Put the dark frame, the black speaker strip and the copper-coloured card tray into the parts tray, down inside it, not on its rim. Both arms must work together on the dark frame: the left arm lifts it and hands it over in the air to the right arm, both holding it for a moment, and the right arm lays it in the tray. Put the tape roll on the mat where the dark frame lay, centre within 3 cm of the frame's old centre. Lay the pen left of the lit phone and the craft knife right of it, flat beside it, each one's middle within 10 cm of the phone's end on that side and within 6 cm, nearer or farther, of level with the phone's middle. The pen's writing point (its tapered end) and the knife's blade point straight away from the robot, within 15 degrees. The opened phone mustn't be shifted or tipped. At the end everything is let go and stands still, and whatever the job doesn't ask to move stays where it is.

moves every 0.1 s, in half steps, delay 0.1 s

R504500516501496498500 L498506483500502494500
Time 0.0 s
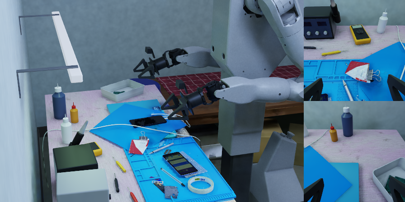C523 R479680765409532473472501596089e634673804 L512681651409534475474500596089e663673698

R507498527502490499500 L497516466501506488500
R517496561505482495500 L492522429500512477486
R526500580508476492500 L487528401500516469486
R530500597511472491500 L483530379498518462480
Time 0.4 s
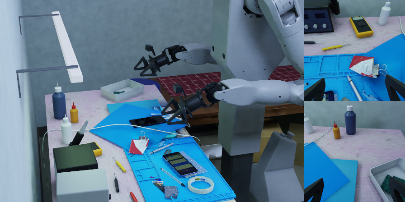C523 R481679772413535464462501593089e634671813 L511685643413546482479500598079e660674689

R523500562508480494500 L487512420498510479488
R526500571508478494500 L485520417499514473494e465490370
R535500586507468489495 L486536405504518464489e458474341
R537500622513466489495 L486548370502522453489e447454297
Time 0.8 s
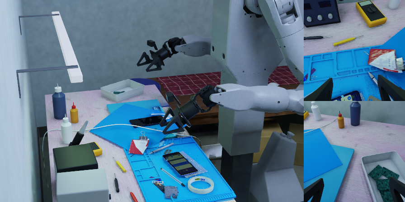C523 R486678787423541451446500584088e635664833 L509689629421560489489502599060e653675668

R538504626514462487495e496420629 L484532355497520458486e444440296
R542504621512460487500 L484528359499520458493e446424295
R532506610511470489500 L486530360499520456488e449394277
R530508589509474490500e493460550 L489534356500520454492e445368269
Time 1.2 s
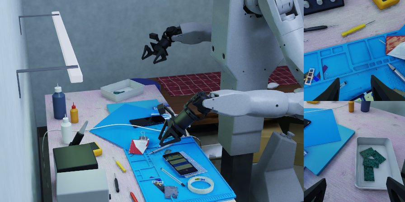C523 R493677811441551438427498568082e634650855 L506695615431573496498503600041e647669645

R524506558504480493500e494492513 L491540348501522451487e431348266
R511504542503490497500 L494544332501522444491e414334269
R503504519 L496548339499518450494e417348301
R500502508e499526473 L501550345497514458500e423364334
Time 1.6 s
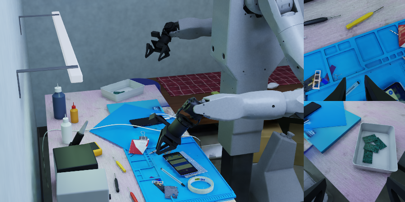C523 R498678822452556433419501558082e633646861 L504701607442582504508501600026e642659625

Re498538462 L505548358497508466500e438388371
R492496498 L508546378496502476500e453414406
R494498498 L507526407493498486500e471440440
R496500501e497510489 L505502443495498495500
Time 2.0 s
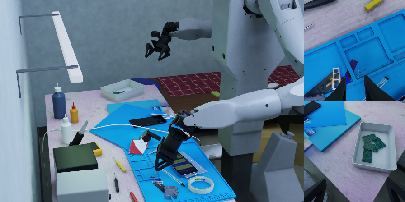C523 R498678823452556433419500558082e633649857 L504710592456590507513499599025e634647609

Re497512489 L495490486
L500502506
L502506507
L503504505
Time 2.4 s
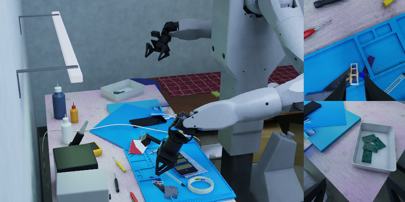C523 R498678823452556433418500558082e633650857 L504709587457590505513501599025e632643606

L503504503
L501502502
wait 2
L500506500
L498512499
L500514500500498500500
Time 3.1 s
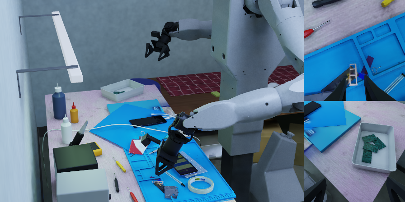C523 R498678823452556433418500558082e633650856 L504710588457590505513500599025e632643606

L498514499
L497514497e494488490
L498512493e496482484
L499508489498498499500
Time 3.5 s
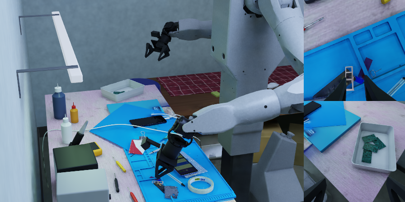C523 R498678823452556433418500558082e633650856 L504714590457590507513498599025e632644607

L495502480496496501500
L495502488
L496508493e495486488
L495512495e493484486
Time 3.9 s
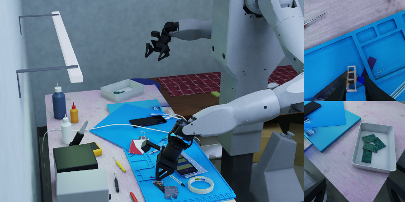C523 R498678823452556433418500558082e633650856 L504715589457590506511499599025e631643606

L498506493
L500500500500500500500
L500500500
hold
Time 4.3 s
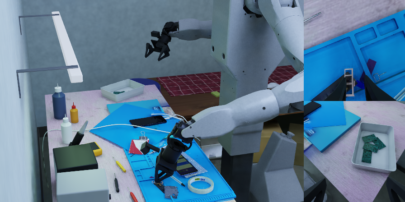C523 R498678823452556433418500558082e633650856 L503717589457590507511498599025e630642605

L499498496
L499498496
L500504494
L500508494498500501500
L500512494
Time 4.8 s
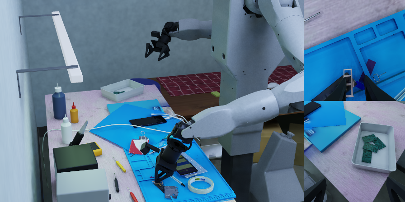C523 R498678823452556433418500558082e633650856 L503718589457590507512498599025e630642605

L502516494496498499500
L504520495e494490492
L505524497e494488490
L500500500500500500500
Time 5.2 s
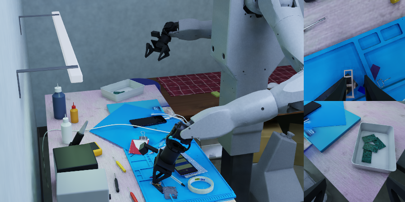C523 R498678823452556433418500558082e633650856 L501718588455589505511500599025e629641604

L500500500
L502504501
L502504501
L503504503500500500476
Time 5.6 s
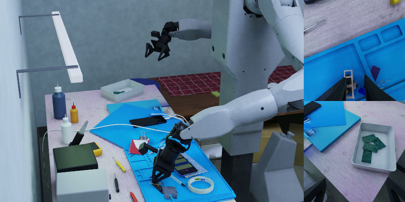C523 R498678823452556433418500558082e633650856 L501718588455589505511500599025e628640603

L504506501500500500476
L503504503500500500490
L504504501e499494496
L501494502e501486490
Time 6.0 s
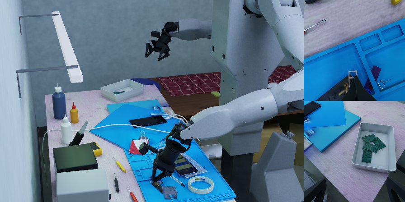C523 R498678823452556433418500558082e633650856 L501718588455589505511500599000e629640603

L504482501
L503464497
L499450496
L498452493
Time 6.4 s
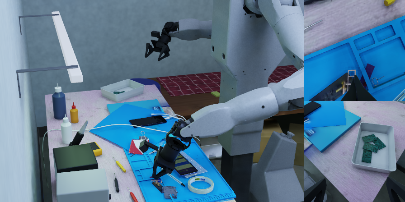C523 R498678823452556433418500558082e633650856 L501715590455589506511499599000e629637601

L498464491e502464476
L502484494e499472481
L502492492
L493486488
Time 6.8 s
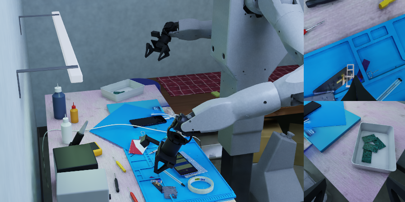C523 R498678823452556433418500558082e633650856 L503710590457590507511498599000e630633598

L494492492
L495494495
L497494497
L499496498
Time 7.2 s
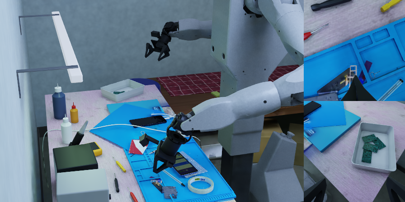C523 R498678823452556433418500558082e633650856 L502710589456590506511499599000e630633598

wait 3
L501506498500500500524
L501510496500500500524
L501514498500502500518
L503516497e494488492
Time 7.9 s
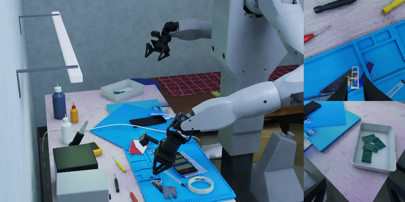C523 R498678823452556433418500558082e633650856 L501709588455589505511500599022e630632598

L502512501e494488492
hold
L497492489
L498494493
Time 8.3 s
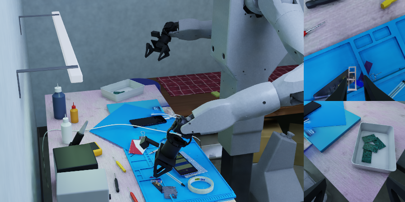C523 R498678823452556433418500558082e633650856 L502712589455589506512499599023e629632597

hold
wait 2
L502508499500498500500
L502512499
L502514501500498500500
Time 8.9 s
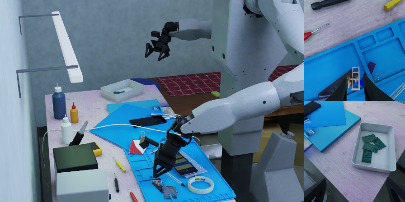C523 R498678823452556433418500558082e633650856 L502712588455589505511500599023e629631597

L501514504
L500518506e493494496
L502516507e494490492
L503514503
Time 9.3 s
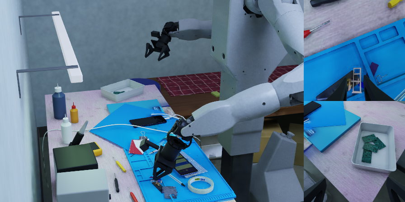C523 R498678823452556433418500558082e633650856 L502715589455589505511500599023e629632597

L494502490
L495504495
L498512501
L499514504e492496498
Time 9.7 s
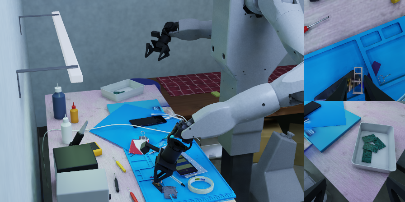C523 R498678823452556433418500558082e633650856 L502716587455589505510500599023e628631597

L500516506e491494495
L499512504
L501514502
L503516503
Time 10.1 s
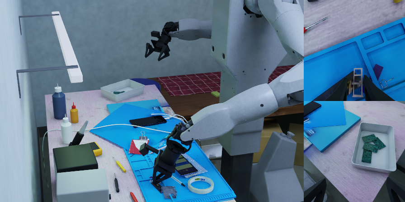C523 R498678823452556433418500558082e633650856 L501718587454589504510501599023e627631597

L505520505
L500500500500500500500
L500500500
L501502502
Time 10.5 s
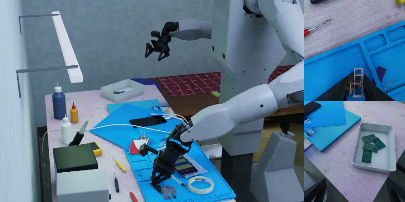C523 R498678823452556433418500558082e633650856 L500718586453588504510501600023e627631597

L503504505
L505506505501500498477
L503506505501500498477
L503506505502500499489
L503504503500500500489
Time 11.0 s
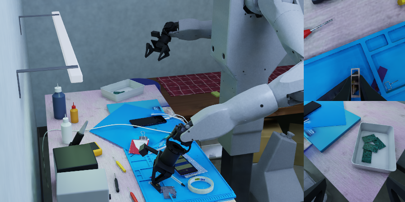C523 R498678823452556433418500558082e633650856 L500718586453588503510501600012e627631597

L503484503500500500489
L501464502
L502452501
L497444489
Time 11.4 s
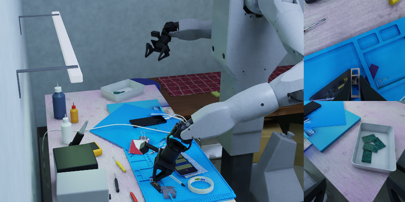C523 R498678823452556433418500558082e633650856 L501716588454589505510500599012e627629596

L497464489e502470484
L499486496e499482489
hold
L493492496
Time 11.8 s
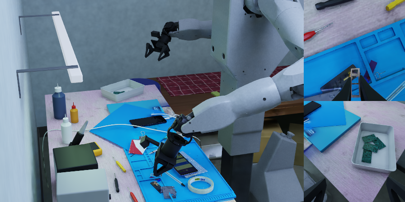C523 R498678823452556433418500558082e633650856 L502710587455589504510500599012e628625594

L495494496
L495494496
L497494497
L498498499
hold
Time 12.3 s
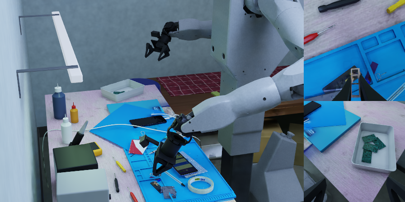C523 R498678823452556433418500558082e633650856 L501710587454589504510501600012e628625593

hold
L495494517501508498490
L491490535499518498490
L481478571497534495490
L474466595497542495490
L465454615497550495490
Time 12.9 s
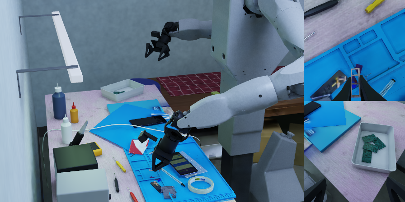C523 R498678823452556433418500558082e633650856 L500709596458590510526501597012e626624593

L459452621495556495490
L455454629495558495490
L453456641498562493490
L453458649497562495490e410508511
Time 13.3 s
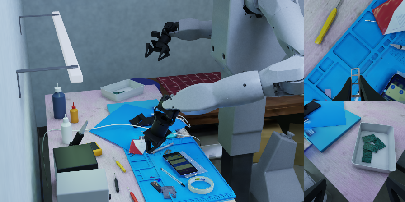C523 R498678823452556433418500558082e633650856 L496703618469593521557501582012e617624593

L449458656497560497490e402512519
L449460664500546500490e408524527
L446464670503530503490e415536537
L451474665507518504490
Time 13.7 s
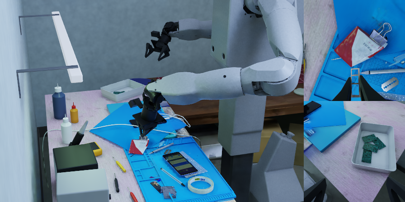C523 R498678823452556433418500558082e633650856 L489698644479594528579500561012e603627596

L465490646507512504490
L472502635506512502490
L469500637505512504490
L466498642505512504490
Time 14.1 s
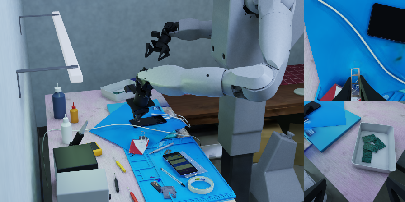C523 R498678823452556433418500558082e633650856 L482696672480592534585498553012e589635605

L463494643505512504490
L466496642505512504490
L464496639505512504490
L466496640505512504490
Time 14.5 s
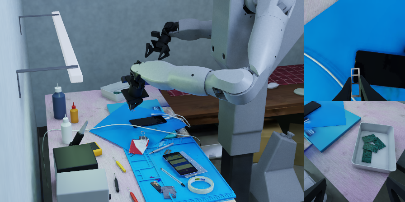C523 R498678823452556433418500558082e633650856 L476695699481590539588498547012e576643618

L466496640505512504490
L466494640505512504490
L466496640505512504490
L466496640505512504490
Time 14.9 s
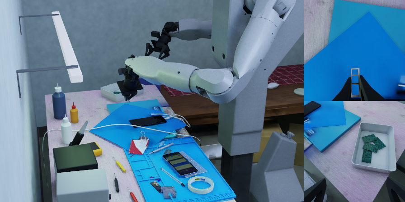C523 R498678823452556433418500558082e633650856 L470695725483588544592498540012e564647633

L467494642505512504490
L467494642505512504490
L467492642505512504490
L467494642505512504490
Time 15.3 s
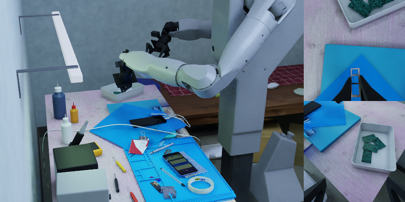C523 R498678823452556433418500558082e633650856 L463696751485586548594498533012e552649652

L467494642505512504490
L467494644505512504490
L468494647505512504490
L473506631505512504490e462474616
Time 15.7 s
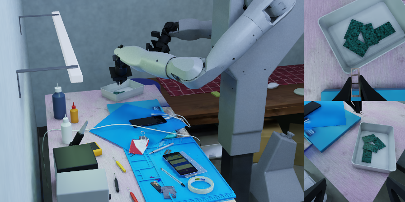C523 R498678823452556433418500558082e633650856 L457695776487584553596499526012e543647672

L477520616503512503490e471474608
L485540579501506502490
L493550548
L499554520
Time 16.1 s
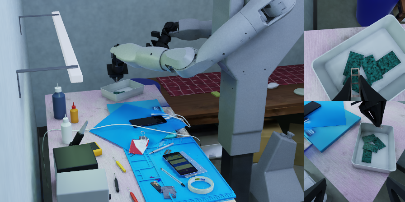C523 R498678823452556433418500558082e633650856 L452699795488582556598501520012e539644691

L501558504
L503534503
L501512502
L502500507
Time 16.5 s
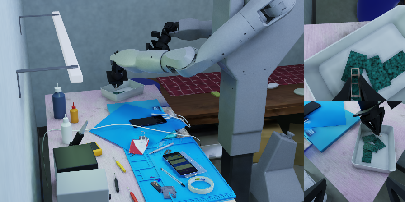C523 R498678823452556433418500558082e633650856 L452708795488583555598500522012e540645696

L502498507
hold
hold
hold
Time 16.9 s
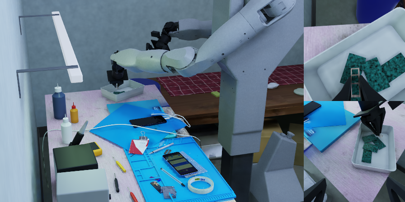C523 R498678823452556433418500558082e633650856 L452708796488583555598500521012e540645697

hold
L500510500
L499518502
L499526504
L499526504
L500526506
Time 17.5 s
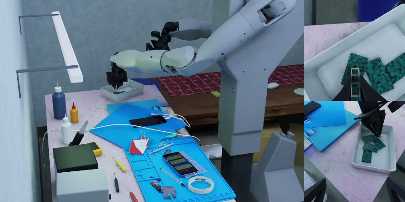C523 R498678823452556433418500558082e633650856 L451711797488583555598501521012e540645698

L502526507
L501516504501500498514
L503506503501500498513
L501500502500500500511
